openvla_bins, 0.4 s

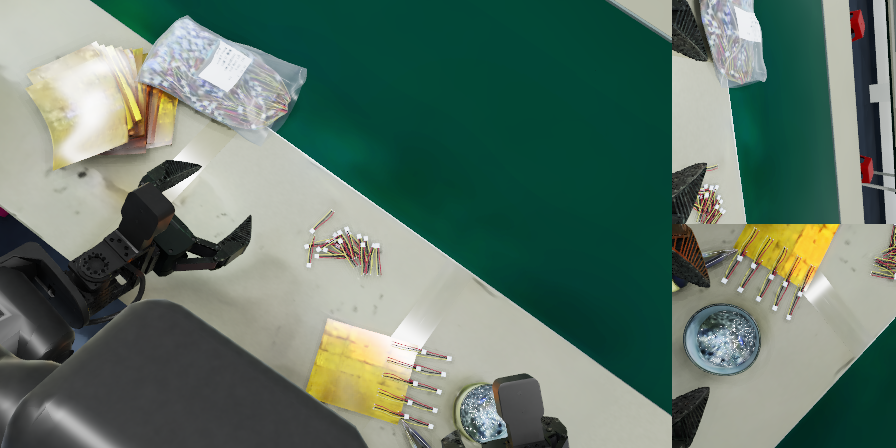R 213 276 1072, -5 -10 99, 98 -18 4, 95. L -140 -51 1060, 58 -49 65, 71 69 -12, 95. Camera 1164, 0 -21 -98

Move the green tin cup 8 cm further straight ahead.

128 125 155 128 128 128 255 128 128 128 128 128 128 255
